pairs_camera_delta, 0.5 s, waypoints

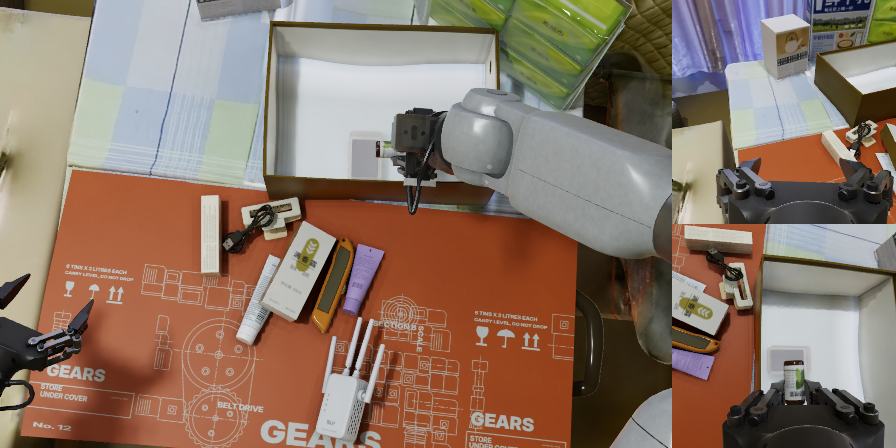R 82 -102 1233, -26 -2 97, 3 -100 -1, 23. L -348 84 1124, 30 -56 77, 93 36 -10, 89. Camera 1329, 0 -26 -97

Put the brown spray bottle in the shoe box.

R: position x=-13 y=-70 z=+108 rotation rx=+6.8 ry=+0.4 rz=+0.0 grip=-23
